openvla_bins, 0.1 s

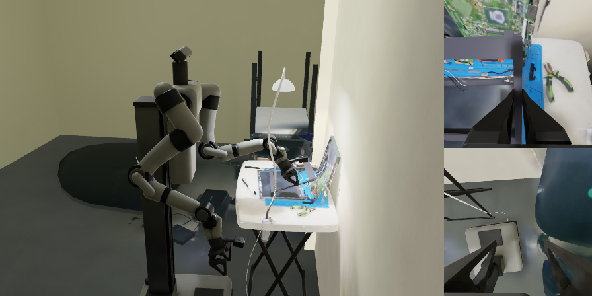R 16 465 1546, 34 90 26, -20 34 -92, 89. L 352 165 1846, 56 80 24, -7 33 -94, 13. Base. Camera 876, 0 -94 -34

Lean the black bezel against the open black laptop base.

128 128 128 128 128 128 251 135 123 126 127 133 115 0 128 128 128
